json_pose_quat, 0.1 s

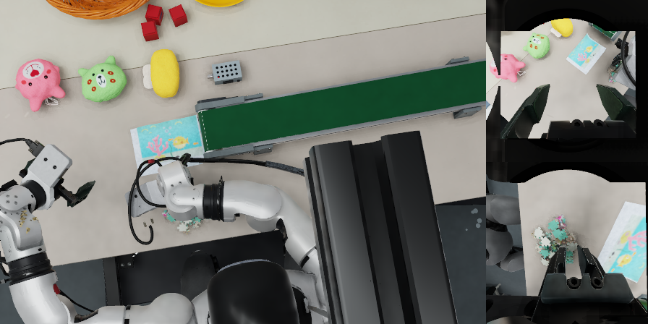R 233 111 31, -5 2 -100, 98 18 -4, 17. L 300 279 155, 40 -49 -77, -77 -64 1, 76. Camera 89 7 1240, 15 -3 -99, -18 -98 0
{"right": {"position": [0.233, 0.111, 0.031], "rotation": [0.025, -0.640, -0.768, 0.008], "gripper": 0.017}, "left": {"position": [0.300, 0.279, 0.155], "rotation": [0.146, 0.854, -0.397, 0.304], "gripper": 0.076}}

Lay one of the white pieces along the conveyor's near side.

{"right": {"position": [0.242, 0.074, 0.038], "rotation": [0.017, -0.641, -0.767, 0.005], "gripper": 0.014}, "left": {"rotation": [0.145, 0.854, -0.396, 0.304]}}
